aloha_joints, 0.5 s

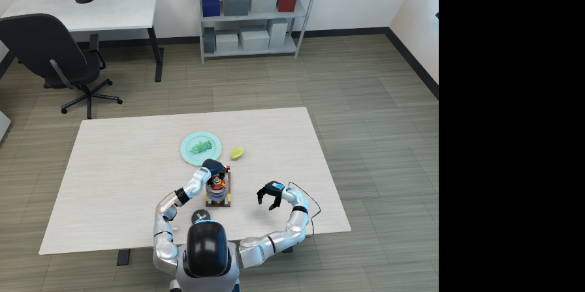R joints -48 -83 63 43 31 -65 31, 229 -259 150, -63 52 -57, 64 76 -1, 38, tips -56 58 113, -53 104 120, -62 49 36. L joints -81 21 -51 14 20 30 -34, 339 -49 206, -18 -10 -98, 66 -75 -5, 35, tips 3 60 124, 3 104 131, 42 42 54. Camera -154 -32 1215, 56 -3 -83, -7 -100 -1
[-1.415, 0.372, -0.883, 0.249, 0.347, 0.518, -0.602, 0.36, 0.003, 0.060, 0.124, 0.003, 0.104, 0.131, 0.042, 0.042, 0.054, -0.843, -1.446, 1.101, 0.755, 0.542, -1.130, 0.533, 0.39, -0.056, 0.058, 0.113, -0.053, 0.104, 0.120, -0.062, 0.049, 0.036]

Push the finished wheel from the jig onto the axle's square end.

[-1.399, 0.364, -0.891, 0.258, 0.350, 0.506, -0.587, 0.22, 0.003, 0.060, 0.124, 0.003, 0.104, 0.131, 0.042, 0.042, 0.054, -0.843, -1.446, 1.101, 0.755, 0.542, -1.130, 0.533, 0.44, -0.056, 0.059, 0.113, -0.052, 0.103, 0.120, -0.062, 0.049, 0.036]
